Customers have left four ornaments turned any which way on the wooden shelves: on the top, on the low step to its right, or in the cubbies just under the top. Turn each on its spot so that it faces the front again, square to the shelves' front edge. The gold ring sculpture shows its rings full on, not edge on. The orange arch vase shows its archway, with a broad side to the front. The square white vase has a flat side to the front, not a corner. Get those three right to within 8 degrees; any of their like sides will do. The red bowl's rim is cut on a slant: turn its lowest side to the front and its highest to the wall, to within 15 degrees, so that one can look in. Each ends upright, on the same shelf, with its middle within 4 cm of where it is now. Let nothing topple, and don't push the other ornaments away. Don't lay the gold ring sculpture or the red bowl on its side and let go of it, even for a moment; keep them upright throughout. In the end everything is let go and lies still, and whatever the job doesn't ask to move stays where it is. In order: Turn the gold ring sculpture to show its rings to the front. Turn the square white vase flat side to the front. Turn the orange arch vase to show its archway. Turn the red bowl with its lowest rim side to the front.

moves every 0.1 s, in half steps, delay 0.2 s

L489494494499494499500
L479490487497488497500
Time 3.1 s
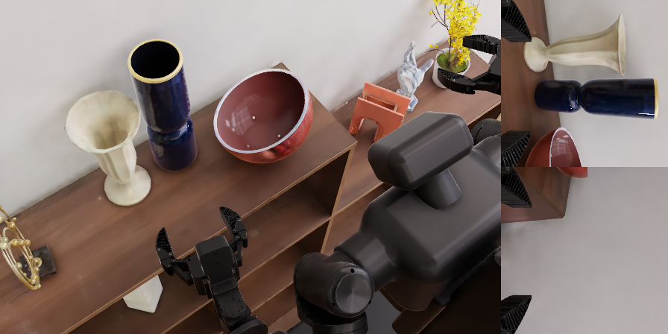C561 R606751464425530559561499579105e686783388 L472749365463528588592501539105e540770259

L448486479492476494500
L421484474489464491500
L400500481489460491500e445404470
L390518491492458491500e427420486
L385540501494458491500
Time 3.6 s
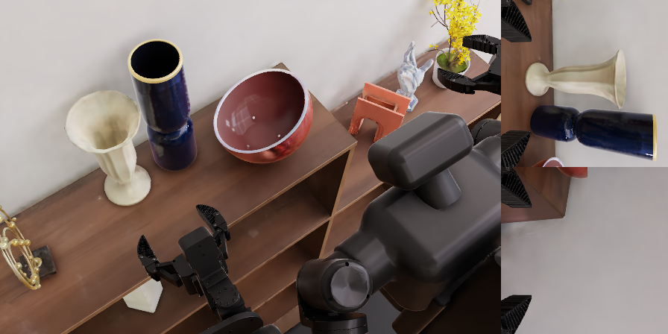C561 R606751464425530559561499579105e686783388 L459746360446534577582500558105e535757254

L381556502494458494500
L388576493497458497500
L395588486500458500500
L415594471501460501500
L431592462503464503500
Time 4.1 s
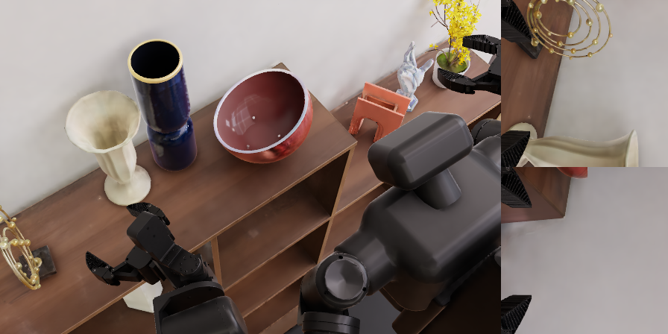C561 R606751464425530559561499579105e686783388 L425758357418536545548501587105e516746254

L453578459504470504500
L469566460504476504500
L483544472501486501500
L489530480500492500500
L494510489
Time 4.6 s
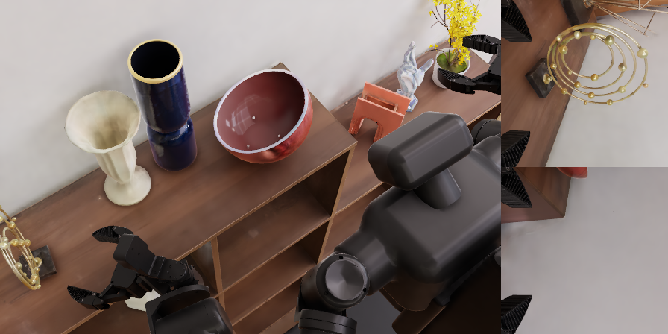C561 R606751464425530559561499579105e686783388 L414773348408531526527500596105e511750256

L497506494
hold
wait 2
L479502501
L460508503
L433516513
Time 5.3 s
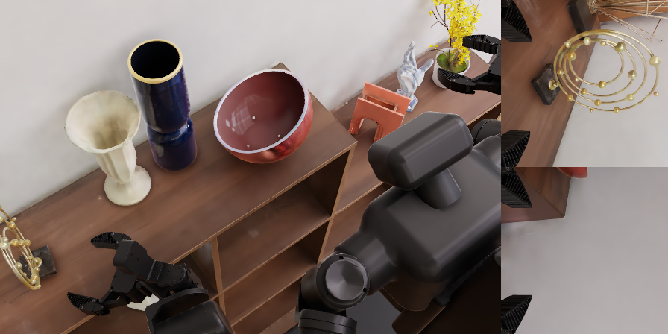C561 R606751464425530559561499579105e686783388 L412776346408531523524500597105e510751257

L415524517
L412526520500498500500
L418526517
L435522517500496500500
L446520511
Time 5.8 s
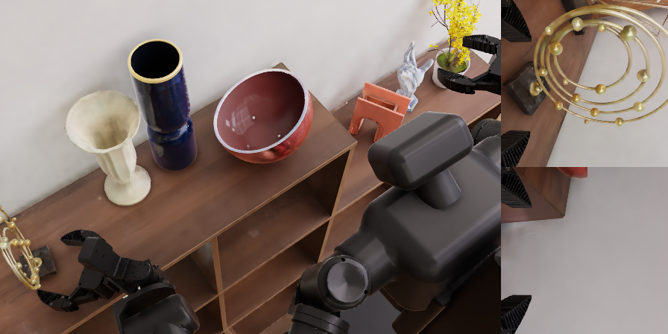C561 R606751464425530559561499579105e686783388 L395780350407530523524500597105e498750262

L466514508
L479508504500498500500
L490504504
L497502503
hold
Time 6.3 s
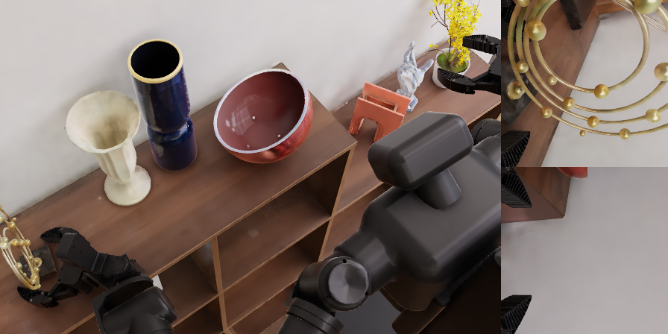C561 R606751464425530559561499579105e686783388 L385784352407530520521500598105e490749268

hold
hold
L500500500501500499460
L500500500500500500460
L500500500500500500460
L500500500500500500460
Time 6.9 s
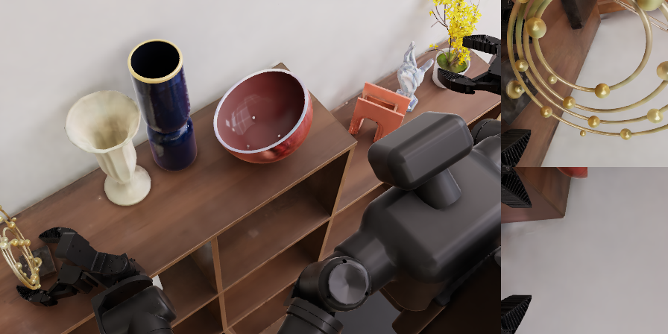C561 R606751464425530559561499579105e686783388 L385784352407530520521500598096e490749268

L500502500500500500460
L500502500500500500460
L500502500500500500460
L503494506500516500490
L504488510500532500490
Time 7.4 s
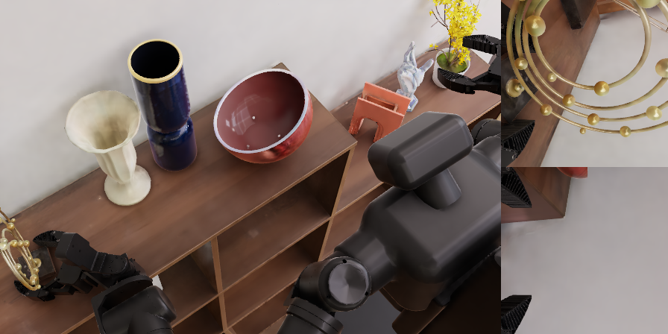C561 R606751464425530559561499579105e686783388 L385784352407530520521500598085e490749268

L503488500500536500490
L501488501500536503490
L500488503500536503490
L500490503500536503490
L500488500500536503490
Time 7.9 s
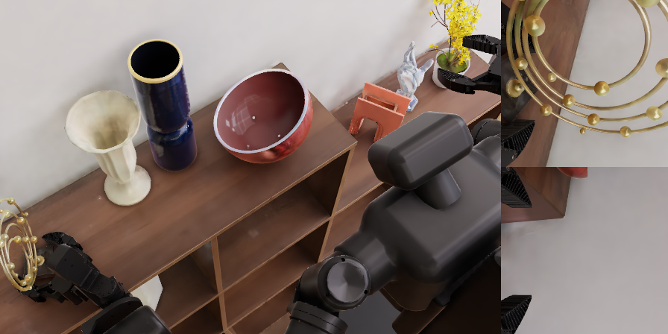C561 R606751464425530559561499579105e686783388 L387783356418531547550500587085e496749264

L500492500501536501490
L500490500501536501490
L500490503500536503490
L501488504500536503490
L501490504500536503490
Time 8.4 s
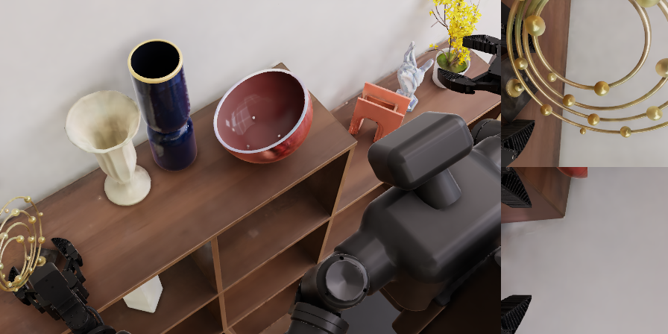C561 R606751464425530559561499579105e686783388 L389784357439531573577499564085e497747263

L501490504501536504490
L503492506500538503490
L504494504501538501490
L503492503501536501490
L503496503500536503490
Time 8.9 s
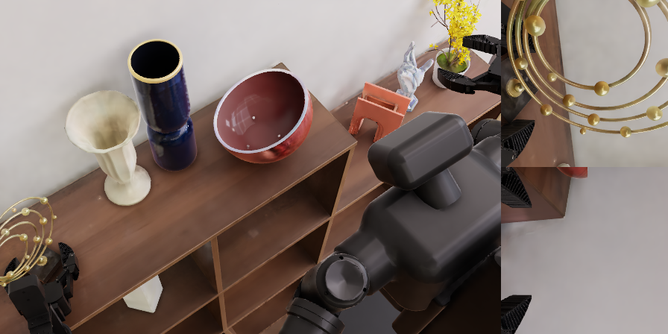C561 R606751464425530559561499579105e686783388 L392783359468531590594499534085e489745268

L503494503500538503490
L500498503501530501490
L497504500501522501490
L503508500501522501490
L501506501499516501490
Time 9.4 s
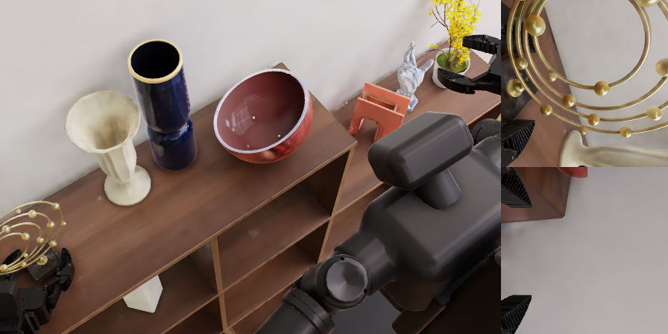C561 R606751464425530559561499579105e686783388 L394783359498530595600499503085e477743279

L497506500499506501490
hold
hold
hold
hold
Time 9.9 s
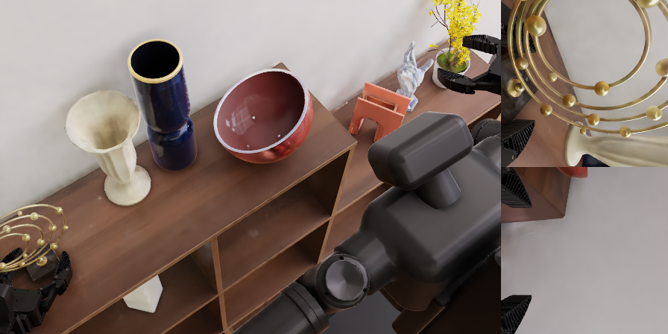C561 R606751464425530559561499579105e686783388 L395784359506530595600500494085e472742286

L500502500499500501521
L500502500499500501521
L500500500500500500519
L500498500500500500511
hold
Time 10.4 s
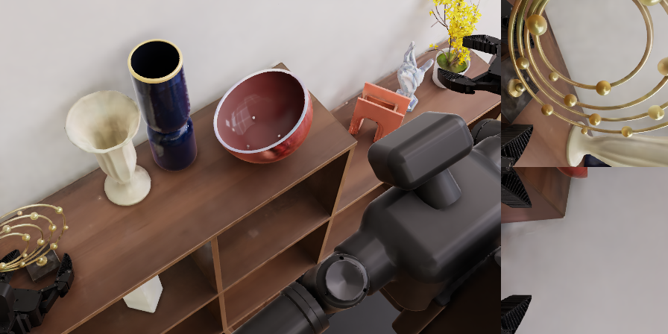C561 R606751464425530559561499579105e686783388 L395784359506530595600500494098e472742286

hold
hold
hold
L499496493500496500500
L497494483500494500500
L497484460501488499500
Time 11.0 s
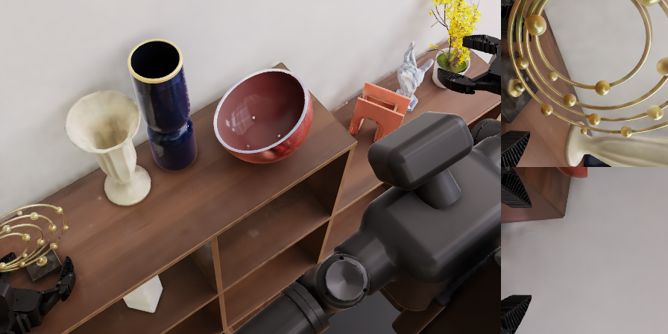C561 R606751464425530559561499579105e686783388 L395784359505531595600500494106e473742285

L497478441501482499500
L500464407503486500500
L505454388503492503500
L530466386504488510500
L558480391508484517500
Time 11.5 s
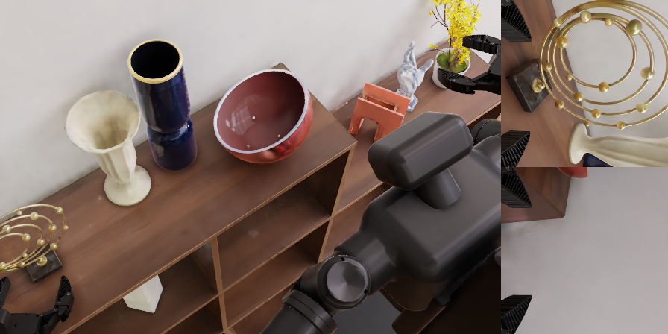C561 R606751464425530559561499579105e686783388 L395779344497531595600499504106e483745274

L594504421511478523500
L610520449513474524500
L626544476514470517500
L622560495514466511500
L609580530513464499500
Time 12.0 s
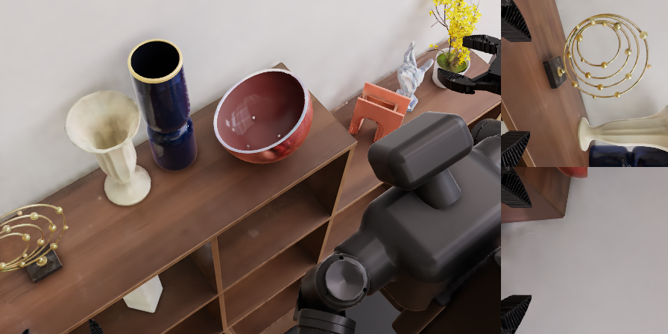C561 R606751464425530559561499579105e686783388 L413779322472520594596515525106e513751257

L589590555511462489500e626538507
L570596582507464482500e589536516
L552596589506464480500
L549596595504466482500
L549600592504466484500
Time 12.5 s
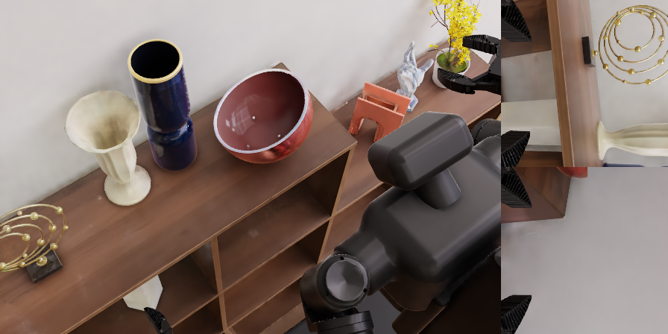C561 R606751464425530559561499579105e686783388 L433801331441516579581509559106e545760255

L553592585506468489500
L555584575507468493500e518564538
L551570557507474499500e510552533
L549558547507482501500
L534542523504486501500
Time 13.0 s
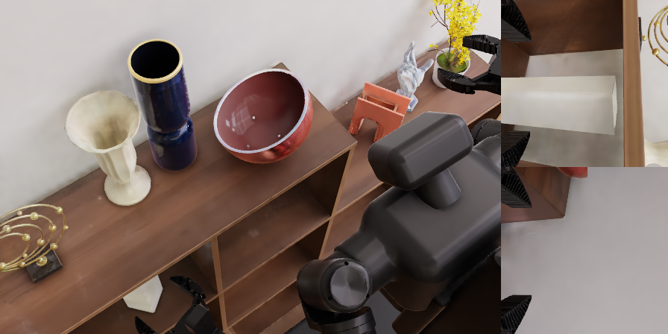C561 R606751464425530559561499579105e686783388 L444823350420520557559501581106e553774263

L523528514503490500500e486514506
L508512506e472500491
L508508509
L503504500
hold
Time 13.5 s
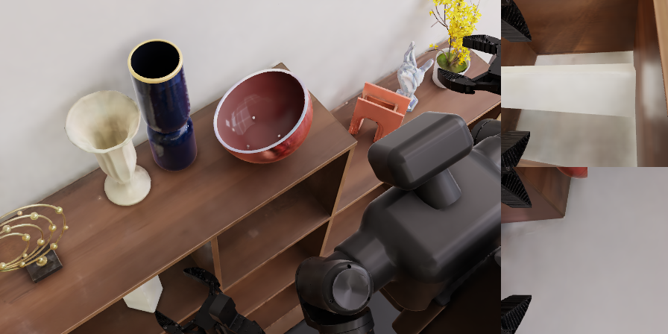C561 R606751464425530559561499579105e686783388 L450830354415517550551500586106e553780267

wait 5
L486504508
L472508517
L448510532501498501500
L432510539e432542522
L429508542501488501500e435548534
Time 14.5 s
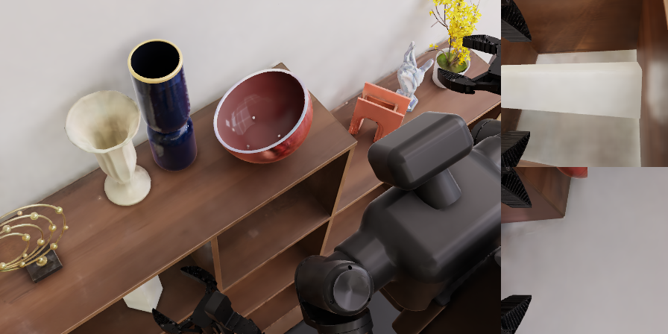C561 R606751464425530559561499579105e686783388 L447832356415518550551500586106e550782268

L435508542499480501500
L452506537501478501500
L462500527501478501500
L476504515500482500500
L482500513501486501500e477518523
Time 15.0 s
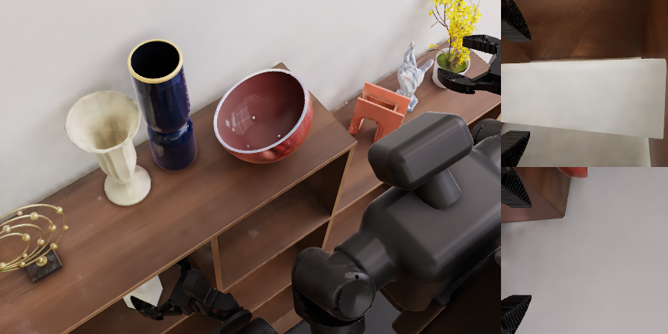C561 R606751464425530559561499579105e686783388 L432835364409518537538500593106e539794277

L489502506501492501500e476508510
L491500508500496500500
L497500503
L499498504
hold
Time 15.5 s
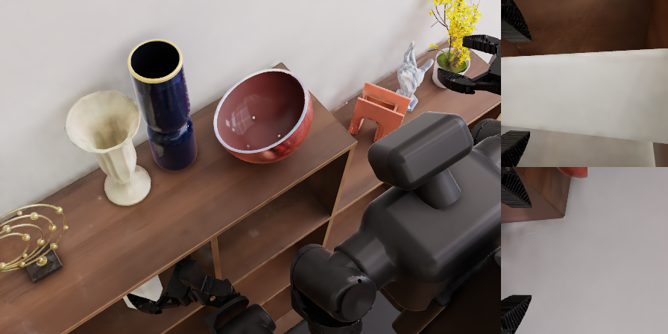C561 R606751464425530559561499579105e686783388 L428835366406517528529501596106e536798282

hold
L500498500501500499460
L500498500501500499460
L499498501501500501460
L500500500500500500460
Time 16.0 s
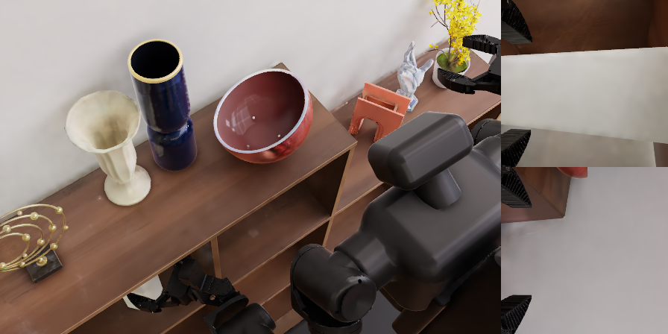C561 R606751464425530559561499579105e686783388 L428835366406518528529500596097e536798282

L499502499500500500460
L499502499500500500460
L500502497500500500460
L500496500500516500490
L501492504500532500490
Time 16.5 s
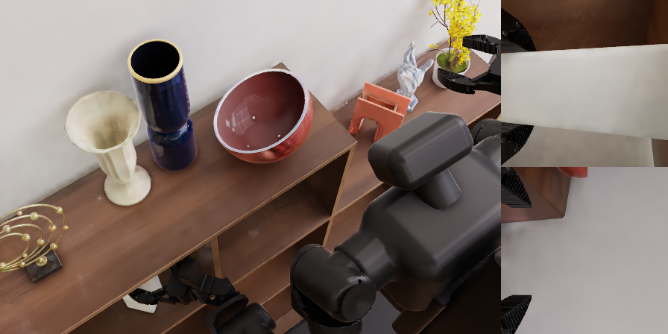C561 R606751464425530559561499579105e686783388 L428835366406517528529500596076e535797282

L503492503499538501490
L503492503499538501490
L500492503500536503490
L500492503500536503490
L501494504500538503490
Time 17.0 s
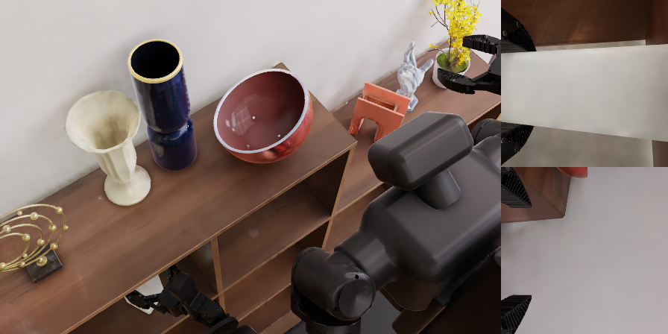C561 R606751464425530559561499579105e686783388 L429835367417518553554499584075e530790273

L500494503500538503490
L499498501500536503490
L500502500500534503490
L499502499499522501490
L494502497499508501490
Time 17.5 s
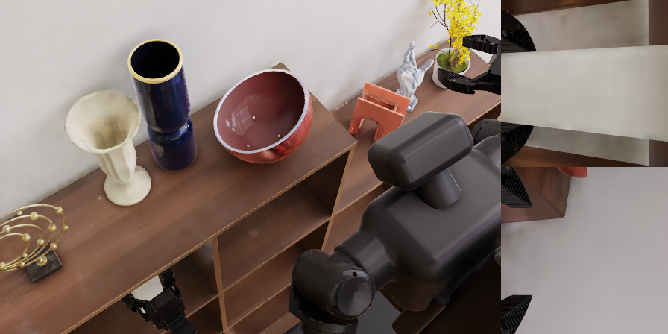C561 R606751464425530559561499579105e686783388 L430835369440517578579499561075e522783269

L496502499e503506503
L497502497
hold
hold
hold
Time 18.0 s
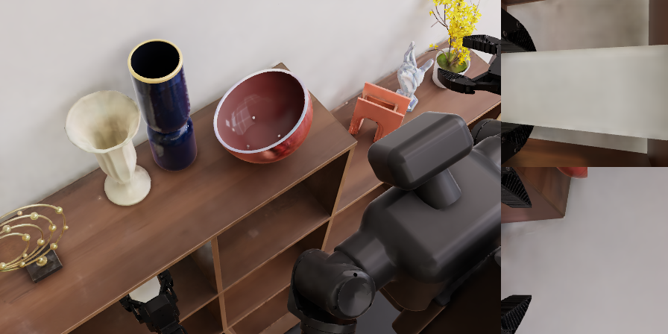C561 R606751464425530559561499579105e686783388 L430835369445517582583500556075e520783269

R491516506494500500500 L499502499500500500531
R483532511490502501500 L499502499500500500531
R463570520480502500500 L500502500500500500528
R450602527475500497500e503494497 L503498506500500500516
R441624525473496493500 L503498506501500499505
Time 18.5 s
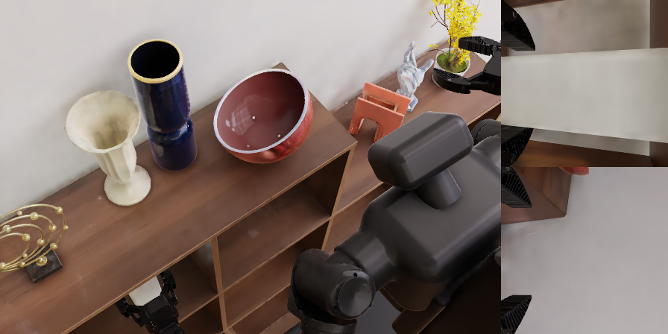C561 R604755466426532559563503578105e686783388 L429836368445517581583500556095e520783269

R438630522475494491500 L504496504
R438630522477490486500 L509496494
R443628525480488483500 L511496486
R449630528485488479500 L523494463
R455632528485486476500e507476583 L536490448
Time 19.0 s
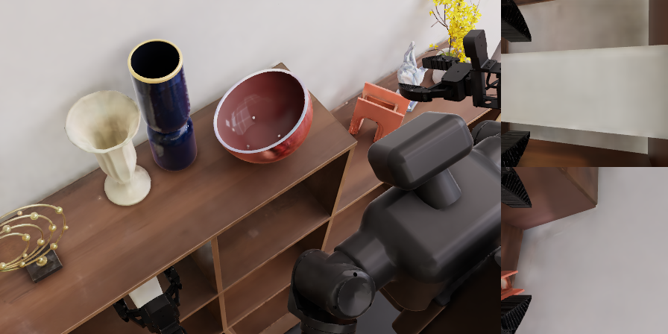C561 R592785476429549550563511577105e686783395 L430835368445517582583500556105e521782268

R465634530486484469500e507460606 L547488431
R477638537486484463500 L550486422
R496626541485482456500 L547488425
R513614547486480452500 L541490434
R535578550486482455500 L528492455
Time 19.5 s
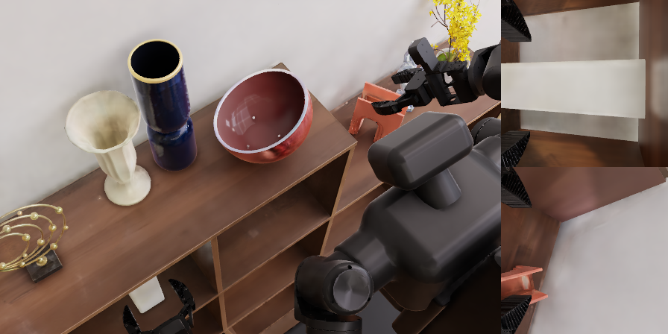C561 R584821485443575533554504584105e685773422 L441832352445517582583500556105e531774261

R551552545485484459500 L518496470e528490494
R554520540489488469500 L509496489e518498499
R549504533490492476500 L501498496
R534496520492496486500
R520492517496498493500e494472517
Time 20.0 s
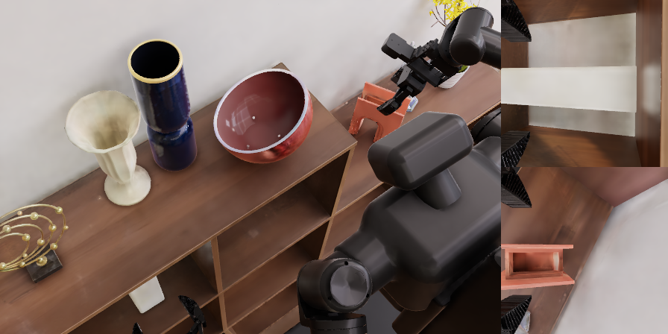C561 R594833494465592517543500590105e679757444 L445830345445517582583500556105e537770259

R510496507e500476508
R504498504
hold
hold
hold
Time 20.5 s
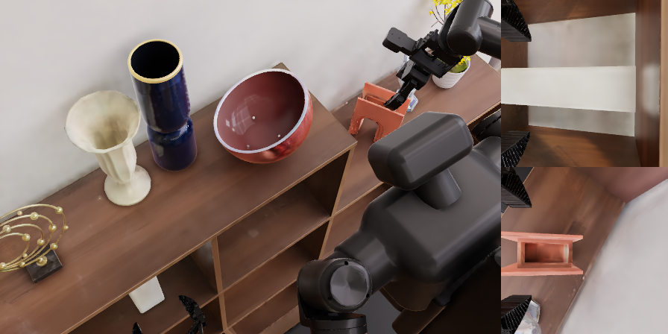C561 R597833496469594514542500591105e677753448 L445830345445517582583500556105e537770259

hold
R499516504
R496530507500502500500
R486550506
R480558508
R480552503
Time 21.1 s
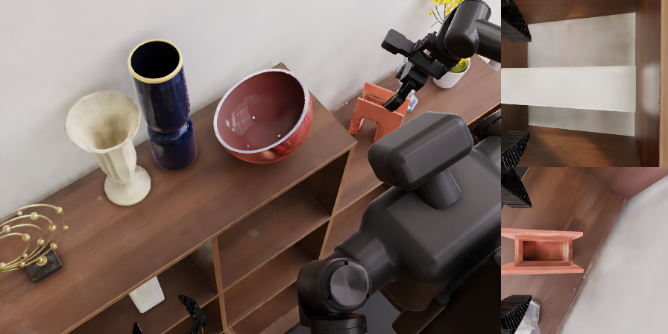C561 R597837498470594515542500591105e676756448 L445830345445517582583500556105e537770259

R483542503
R489526503
R492518500
R496506501
R496502499e499492504
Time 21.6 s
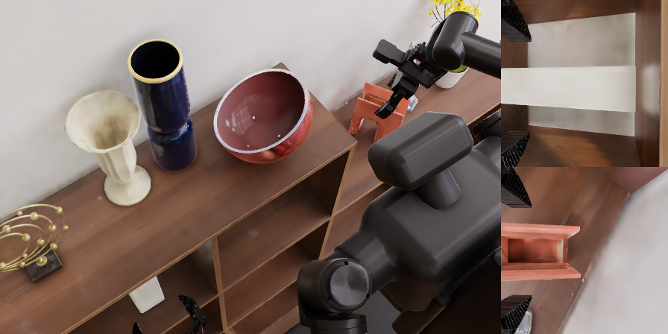C561 R594847499470594514543500590105e672763448 L445830345445517582583500556105e537770259

Re500490506
hold
hold
hold
hold
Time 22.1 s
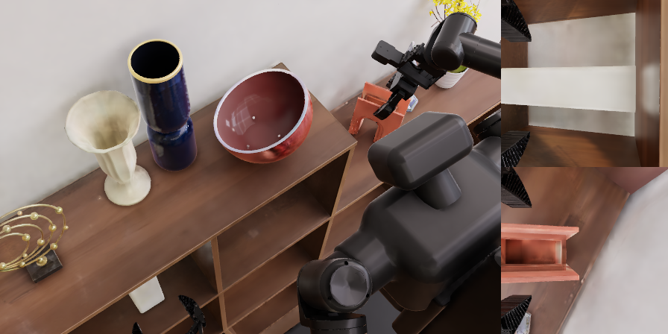C561 R594848499470594514542500591105e672762448 L445830345445517582583500556105e537770259

R499500501500502500460
R499500501500502500460
R500498500500500500460
R500498500500500500460
R500500500500500500460
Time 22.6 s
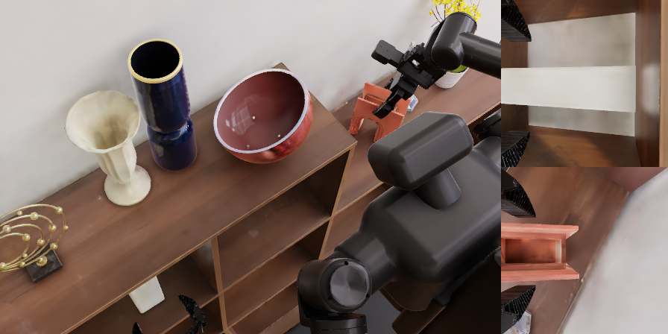C561 R594848499470594514543500590079e672762448 L445830345445517582583500556105e537770259

R500500500500500500460
R500500500500500500460
R500500500500500500460
R499494499500484500490
R499486499500468500490
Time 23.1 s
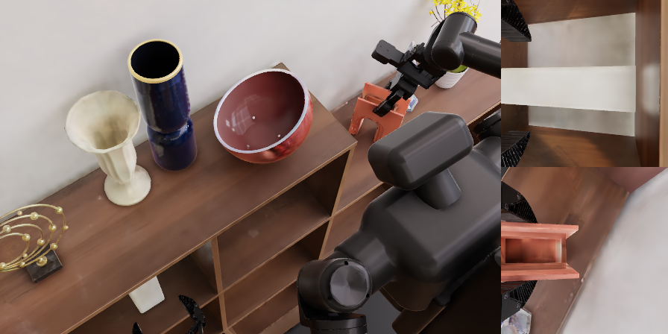C561 R594848499470594514543500590067e672762449 L445830345445517582583500556105e537770259

R499486499501462499490
R497488503503462500490
R496492501501462501490
R497494500501464501490
R500494503503464500490
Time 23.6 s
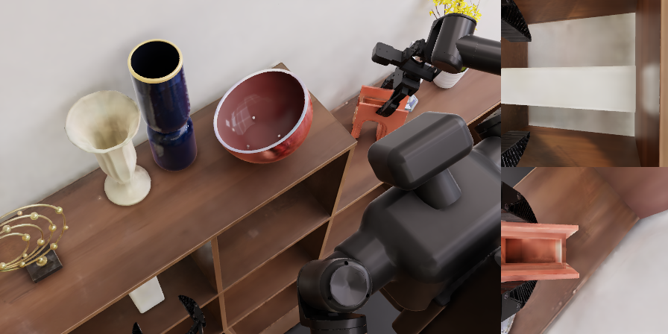C561 R593846497467594503513501599067e673757450 L445830345445517582583500556105e537770259

R501494504503462500490
R500496503501462501490
R500496503501464501490
R501496504501464501490
R500494506503464500490
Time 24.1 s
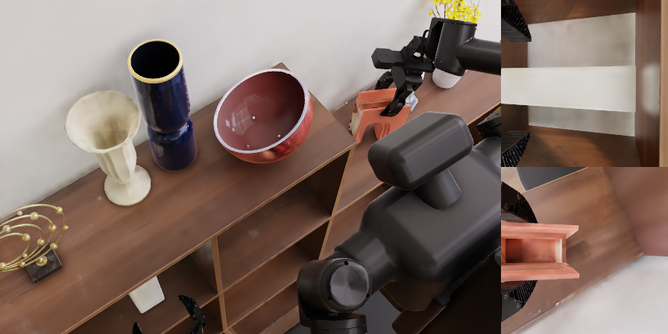C561 R593846496467594493482501598067e673755450 L445830345445517582583500556105e537770259

R499496504501464501490
R496498501501462501490
R499502504500470500490
R499504504500476500490
R496506504501478501490
